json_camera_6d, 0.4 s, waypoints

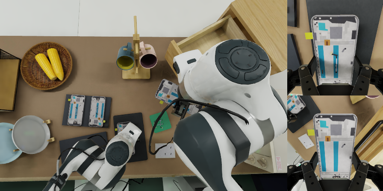R 128 8 546, -1 16 99, 44 -89 15, 76. L -90 219 797, -4 14 99, 99 -12 6, 76. Camera 873, 3 -16 -99
{"right": {"position": [0.128, 0.008, 0.546], "rotation": [-0.900, -0.432, 0.060, 0.436, -0.887, 0.148], "gripper": 0.076}, "left": {"position": [-0.090, 0.219, 0.797], "rotation": [-0.129, -0.983, 0.133, 0.991, -0.122, 0.058], "gripper": 0.076}}

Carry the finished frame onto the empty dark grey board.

{"right": {"position": [0.037, 0.104, 0.625], "rotation": [-0.536, -0.836, 0.119, 0.844, -0.524, 0.117], "gripper": 0.060}, "left": {"position": [-0.249, 0.268, 0.767], "rotation": [-0.169, -0.974, 0.149, 0.985, -0.162, 0.062], "gripper": 0.060}}
